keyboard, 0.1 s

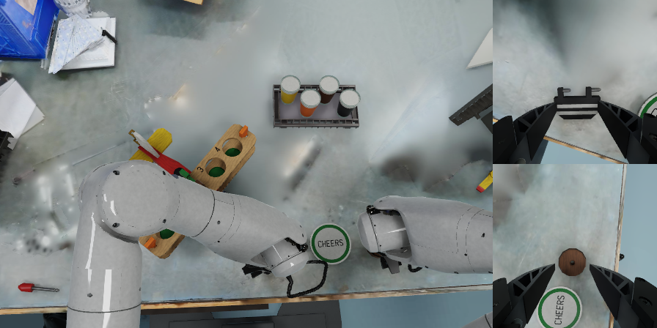R 314 957 150, 25 97 4, 17 0 -98, 59. L 62 1014 115, 0 100 0, 89 0 45, 71. Camera 1026, 0 94 34, 100 0 0

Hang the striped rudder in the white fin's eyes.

L> r3 x41
